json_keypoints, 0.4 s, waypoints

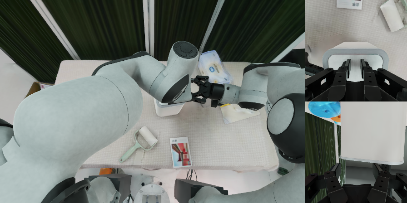R 494 -116 178, 15 99 -6, -99 15 0, 61. L 425 -43 187, 0 0 -100, -24 97 1, 20. Camera 117 22 874, 38 3 -92, 8 -100 0
{"right": {"points": [476.0, -234.6, 185.4, 533.8, -122.2, 177.6, 453.6, -110.1, 177.7]}, "left": {"points": [424.9, -43.5, 306.7, 419.7, -23.3, 186.8, 429.6, -62.5, 186.6]}}

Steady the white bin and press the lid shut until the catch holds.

{"right": {"points": [476.0, -234.5, 186.2, 534.0, -122.2, 177.7, 453.5, -110.1, 177.7]}, "left": {"points": [425.6, -43.4, 301.2, 420.4, -23.2, 181.4, 430.3, -62.3, 181.1]}}
